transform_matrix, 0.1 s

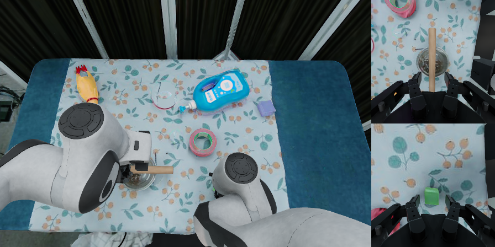R 332 -131 46, -1 0 -100, -97 23 1, 56. L 372 152 192, 0 0 -100, -100 -2 0, 51. Camera 241 -16 844, 37 1 -93, 4 -100 0
right matrix: -0.227 -0.974 -0.008 0.332 -0.974 0.227 -0.003 -0.131 0.005 0.007 -1.000 0.046; gripper: 0.056
left matrix: 0.022 -1.000 0.000 0.372 -1.000 -0.022 0.000 0.152 0.000 0.000 -1.000 0.192; gripper: 0.051

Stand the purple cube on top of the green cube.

right matrix: -0.172 -0.985 -0.001 0.367 -0.985 0.172 0.001 -0.155 -0.001 0.001 -1.000 0.080; gripper: 0.059
left matrix: 0.021 -1.000 0.000 0.372 -1.000 -0.021 0.001 0.152 -0.001 0.000 -1.000 0.192
